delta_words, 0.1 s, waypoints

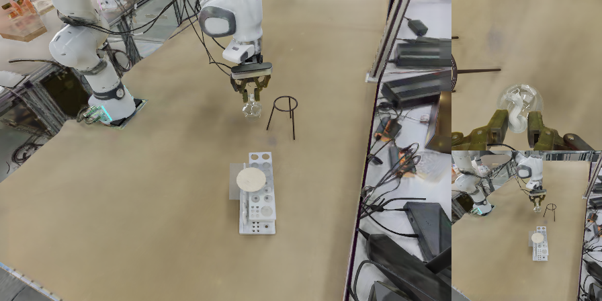R 20 607 772, 0 100 0, -100 0 -6, 24. Camera 724, -9 75 65, 99 12 0

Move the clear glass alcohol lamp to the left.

R right 9 away 17 cw 1 close 23
